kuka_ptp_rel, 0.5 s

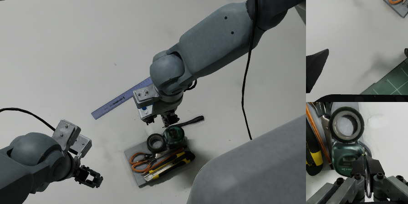R joints 10 82 -104 68 68 -39 -14, 420 -36 74, 0 -1 -100, 99 -10 0, 5. L joints -18 -29 101 -105 -70 31 -2, 357 240 174, 15 -21 -97, -80 -60 0, 101. Camera 2 215 1124, 42 -21 -88, -44 -90 0

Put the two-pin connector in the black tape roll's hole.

R: PTP_REL {A1 -0.69, A2 3.74, A3 -1.65, A4 -1.33, A5 4.25, A6 0.08, A7 2.65}
R: GRIP(0.0)
L: GRIP(101.0)
